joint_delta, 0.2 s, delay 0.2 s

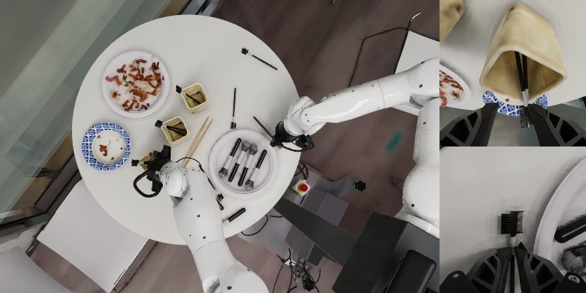R joints -35 -16 3 -113 -35 -26 48, 315 -213 22, 8 26 -96, 31 91 27, 1. L joints -11 -86 53 -58 7 -3 -33, 670 83 138, 62 6 -78, -21 97 -10, 29. Camera 457 -30 1112, 3 -5 -100, -87 -49 0

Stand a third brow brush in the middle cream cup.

R545493541528642496540499 L463518495404495554483501
